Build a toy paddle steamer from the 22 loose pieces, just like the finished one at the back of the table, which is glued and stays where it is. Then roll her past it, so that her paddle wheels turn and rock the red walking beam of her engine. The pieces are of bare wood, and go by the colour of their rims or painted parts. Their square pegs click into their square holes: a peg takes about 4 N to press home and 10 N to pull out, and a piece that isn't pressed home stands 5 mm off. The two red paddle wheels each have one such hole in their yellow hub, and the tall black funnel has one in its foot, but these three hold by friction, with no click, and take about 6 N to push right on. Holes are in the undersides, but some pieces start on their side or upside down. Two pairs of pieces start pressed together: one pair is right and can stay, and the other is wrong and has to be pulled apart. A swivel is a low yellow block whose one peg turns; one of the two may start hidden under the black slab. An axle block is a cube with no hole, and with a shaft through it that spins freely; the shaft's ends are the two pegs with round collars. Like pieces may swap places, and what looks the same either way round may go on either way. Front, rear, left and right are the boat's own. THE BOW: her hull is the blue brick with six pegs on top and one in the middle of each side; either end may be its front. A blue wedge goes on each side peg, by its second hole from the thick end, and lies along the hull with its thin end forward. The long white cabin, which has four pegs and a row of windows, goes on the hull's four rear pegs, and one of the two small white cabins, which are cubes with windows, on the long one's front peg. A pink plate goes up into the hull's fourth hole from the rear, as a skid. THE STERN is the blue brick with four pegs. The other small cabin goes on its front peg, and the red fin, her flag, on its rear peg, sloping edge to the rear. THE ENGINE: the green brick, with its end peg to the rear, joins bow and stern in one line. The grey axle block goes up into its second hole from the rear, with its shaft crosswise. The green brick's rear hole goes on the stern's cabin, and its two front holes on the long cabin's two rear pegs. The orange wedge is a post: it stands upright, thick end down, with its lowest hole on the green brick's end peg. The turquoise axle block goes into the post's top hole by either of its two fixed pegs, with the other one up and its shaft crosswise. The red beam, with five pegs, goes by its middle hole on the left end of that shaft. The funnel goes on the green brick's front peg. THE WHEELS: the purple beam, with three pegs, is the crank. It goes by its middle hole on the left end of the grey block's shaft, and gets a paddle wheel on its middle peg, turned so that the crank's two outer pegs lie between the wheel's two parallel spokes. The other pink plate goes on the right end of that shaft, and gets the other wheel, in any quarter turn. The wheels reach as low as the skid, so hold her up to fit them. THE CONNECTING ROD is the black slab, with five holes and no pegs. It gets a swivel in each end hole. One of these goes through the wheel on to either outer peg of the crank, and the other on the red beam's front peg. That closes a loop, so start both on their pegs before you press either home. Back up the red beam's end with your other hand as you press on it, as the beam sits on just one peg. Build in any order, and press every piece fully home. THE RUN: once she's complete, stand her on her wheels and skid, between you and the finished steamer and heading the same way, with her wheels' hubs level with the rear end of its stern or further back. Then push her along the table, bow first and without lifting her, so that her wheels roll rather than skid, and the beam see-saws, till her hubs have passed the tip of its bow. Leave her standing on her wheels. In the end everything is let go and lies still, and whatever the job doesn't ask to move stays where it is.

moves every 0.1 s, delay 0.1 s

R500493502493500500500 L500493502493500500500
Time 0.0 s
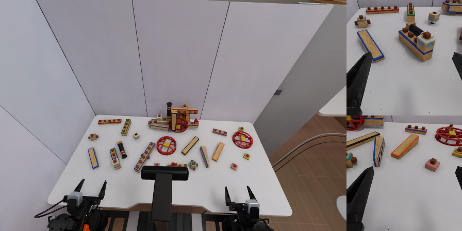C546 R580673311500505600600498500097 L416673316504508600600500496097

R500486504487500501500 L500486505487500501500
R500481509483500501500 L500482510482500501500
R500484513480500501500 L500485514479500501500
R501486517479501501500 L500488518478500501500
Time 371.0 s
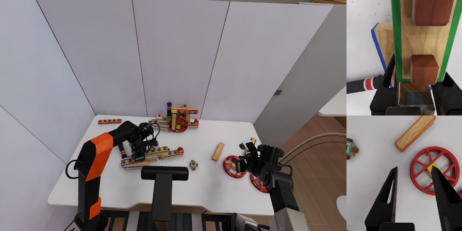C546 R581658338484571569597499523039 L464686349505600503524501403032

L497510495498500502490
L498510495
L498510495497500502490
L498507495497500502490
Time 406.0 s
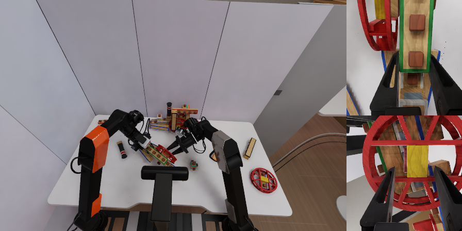C546 R503668350416544467547588498045 L478670352559579482442526423032

R528499502507502497500
R528498498511502496487 L493500494496495502490
R533501494517500494487 L486501488492491504490
R523498495511500497492 L488500491495493503490
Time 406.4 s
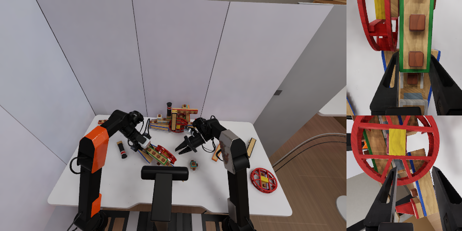C546 R513670350419552473552585508037 L476670350558579481444522420032

R524496496511500496500 L487497489494492503490
R531502495516499494500 L484496484491488504490
R524501495511500495500 L486497487493491503490
R525498495511500495500 L487494485493492503490
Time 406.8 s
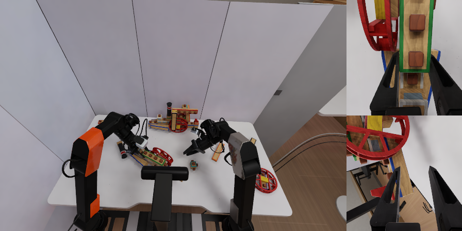C546 R525671348424562483558578523033 L470670345556581479455508411032

R530501494514498493500 L486492481490489504490
R525501495510500494500 L489494484492491503490
R526499495510499494500 L490491482492491502490
R531502494513496492500 L489488479490488502490
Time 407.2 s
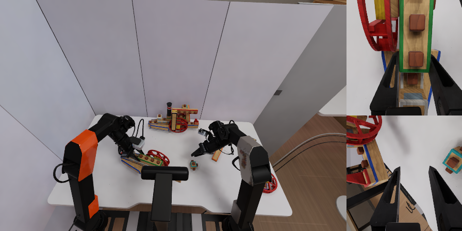C546 R533672347429570490563569535033 L467668339555581477465497406032

R526501496509499493500 L491489483492491501490
R526501494509499493500 L493485480492491500490
R532503493511496490500 L494481476490488500490
R527502495508498492500 L495484479492491500490
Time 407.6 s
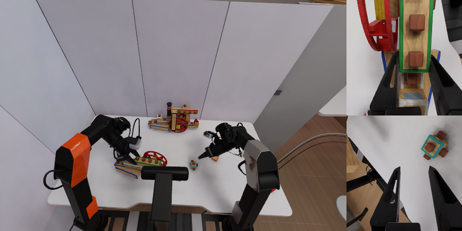C546 R546674345439579499568553550033 L464663331557578475482483403032

R526500494507498492500 L497477482495491496490
R532503493509496490500 L500470483495488494490
R528502494507497491500 L499473486497490494490
R529502494506497491500 L496472490501490493490
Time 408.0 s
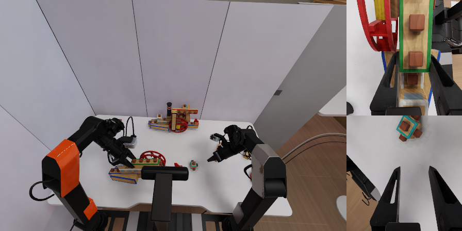C546 R555675343448585504571541557033 L463655326563574477492476403032

R533503493507494489500 L494470495502487491490
R529503494505497490500 L494474497503489492490
R528502493504497490500 L489479501504488494490
R533504493505494488500 L483484507504485495490
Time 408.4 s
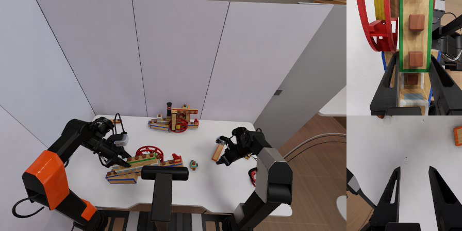C546 R567676341460591508571526565033 L461646323572568488505478403032

R529503494504496490500 L484488508504487496490
R529503493502496490500 L482494513505487498490
R534504493502493488500 L480498518505485499490
R530504493501495490500 L481500519504487500490
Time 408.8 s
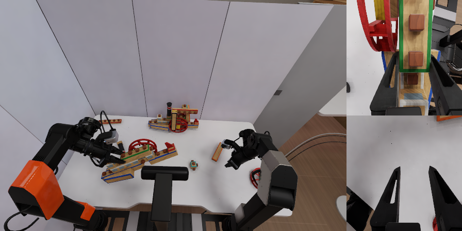C546 R579678339474596510568511573033 L455642327576565504521482404032

R530504493500495490500 L480502520505487502490
R534504492500493488500 L478504523506486503490
R530504494500495490500 L480503521506487503490
R530504494499495491500 L480503519505487503490
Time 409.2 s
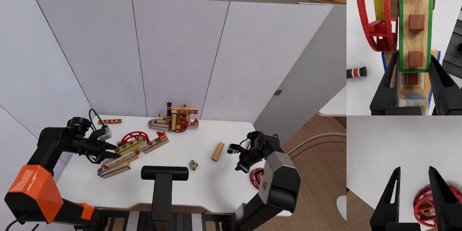C546 R593679335489599508560500580033 L446643335570567524540490409032

R535504493498493489500 L477503519505486504490
R532504494497495490500 L478503518505487504490
R531505495496495490500 L478502516504487503490
R535506494495493490500 L477502515504486503490
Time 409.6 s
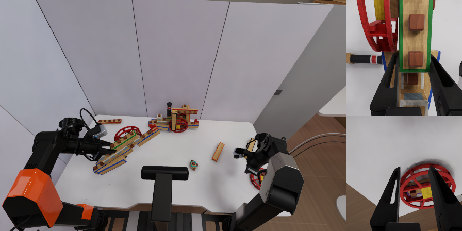C546 R603680333502600506553494585033 L440645341563569536554495416032

R531506495495495492500 L478502513503487504490
R532506495494495492500 L479500510503486504490
R535506494493493491500 L478499509502485503490
R532506495493495492500 L480499508503487503490
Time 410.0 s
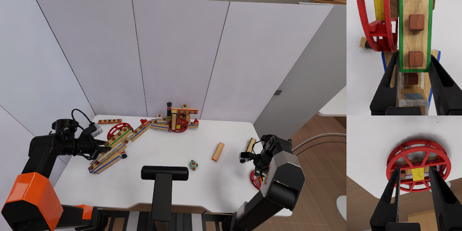C546 R616681330514599499543495590033 L432646344552571548569499427032

R527510495494496494500 L480498506502486502490
R525513496494496495500 L481497504502486502490
R522514495494497496500 L482496503502487502490
R513510497496499498500 L489496503503493501490
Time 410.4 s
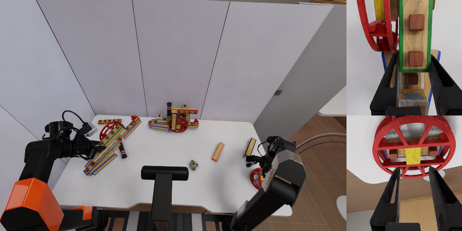C546 R627684328524597493536498593033 L425647345541572556581500441032

R505506498 L488496502502491501490
R501503499 L486495502501487500490
R501502500 L485494501502487501490
L490494502503493501490
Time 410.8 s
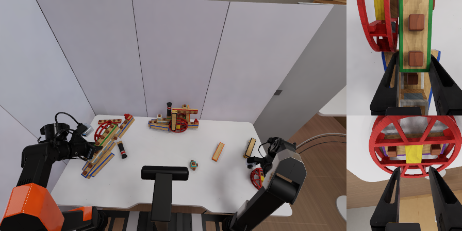C546 R628686328525596491535500593033 L420646344532573561589499455032

L492495502503493501490
L491495502502492501490
L490494501502492501490
L491493501502492500490
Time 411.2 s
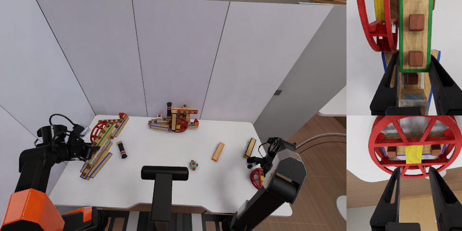C546 R629686328525596491536500593033 L418646343527573563592499462032

L490494500502491500490
L493494501502494501490
L495495503502497502490
L497496504
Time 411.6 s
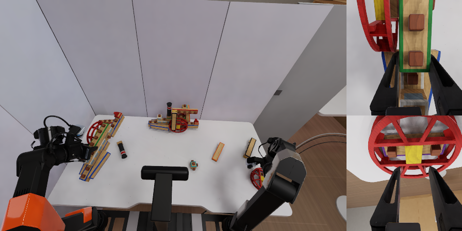C546 R629686328525596490536500593033 L416645342522573565595498470032

L497496504
L497496504
L497496504
L498497504
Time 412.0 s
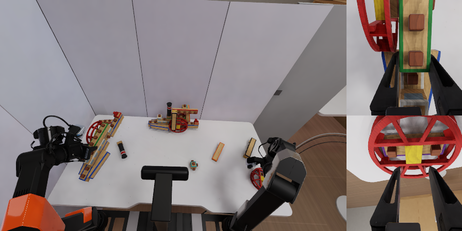C546 R629686328525596490536500593033 L416645342521572566596498471032

L498498503
L499499502
hold
hold
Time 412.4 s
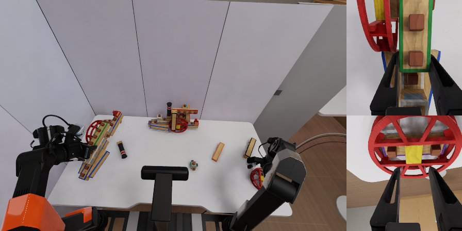C546 R629686328525596490536500593033 L415644343521572566596499471032

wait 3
R503509499500498500500
R505516499500496500500
R504517497499497501500
R503514498
R502512499
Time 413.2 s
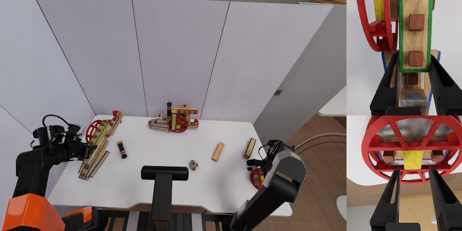C546 R631691328526596491532500595033 L415644343520572567596500471032

R501510499
R501509499
R501508499
R501507499
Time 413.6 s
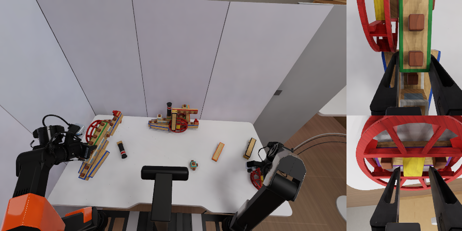C546 R632695327526596491532500595033 L415644343520572567596500471032

R500506499
R500507499
R500505499500499501468
R499502499500499501468
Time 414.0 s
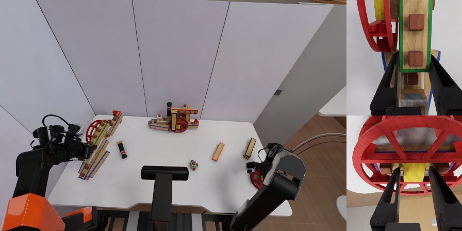C546 R632697327526596491532500595024 L415644343520572567596500471032

R499500500500500501477
R499501500500500501477
R499501500500500501477
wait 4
R497489501501500500490 L512507500498505499490
R496477501 L525514499495510498490
R484476502504500495490 L531518498493512497490
